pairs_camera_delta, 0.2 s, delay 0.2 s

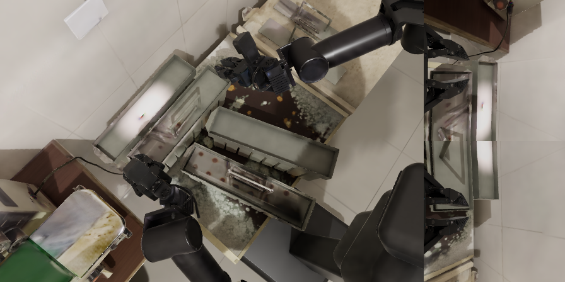R 32 -254 934, -56 -31 77, 66 -73 19, 24. L -243 74 847, -63 -30 72, 60 -77 21, 44. Camera 1065, 0 -27 -96

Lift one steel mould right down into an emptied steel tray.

R: position x=-2 y=+1 z=-1 rotation rx=+0.0 ry=-0.1 rz=-0.1 grip=+1 | L: position x=-2 y=+0 z=+0 rotation rx=+0.2 ry=-0.1 rz=-0.4
